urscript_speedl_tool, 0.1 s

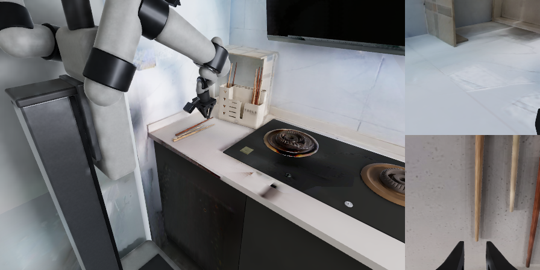R 18 491 1044, 15 98 12, -65 1 76, 15. L -114 55 1042, 54 61 58, -43 79 -43, 89. Camera 557, 0 49 87, 100 1 0

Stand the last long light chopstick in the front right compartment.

speedl(in_tool([0.030, -0.010, 0.055, 0.03, -0.06, -0.01]), a=5) # right
rq_move(212) # right
speedl(in_tool([0.000, 0.000, 0.000, 0.00, 0.00, 0.00]), a=5) # left
rq_move(3) # left
